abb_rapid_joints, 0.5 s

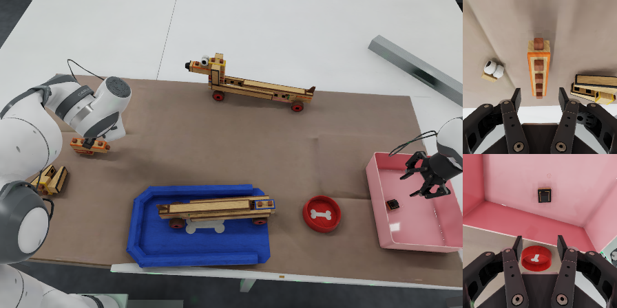R joints -3 -14 -22 -133 8 110 48, 409 -537 162, -6 24 -97, -96 -29 -1, 55. L joints -21 5 16 -124 41 124 66, 547 516 106, 3 57 -82, -100 6 1, 58. Camera 0 -1 975, 51 1 -86, 6 -100 2
T_ROB_R: MoveAbsJ [-2.9,-13.9,-21.8,-132.8,7.5,109.8,48.1], vmax, fine, tool0;
T_ROB_R: g_MoveTo 55.2;
T_ROB_L: MoveAbsJ [-21.0,5.2,16.3,-124.4,41.1,123.7,66.5], vmax, fine, tool0;
T_ROB_L: g_MoveTo 58.4;

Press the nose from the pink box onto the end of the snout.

T_ROB_R: MoveAbsJ [-3.5,-5.5,-25.3,-131.9,8.9,114.9,39.8], vmax, fine, tool0;
T_ROB_R: g_MoveTo 55.8;
T_ROB_L: MoveAbsJ [-21.0,5.2,16.3,-124.2,41.1,123.7,66.5], vmax, fine, tool0;
T_ROB_L: g_MoveTo 58.5;
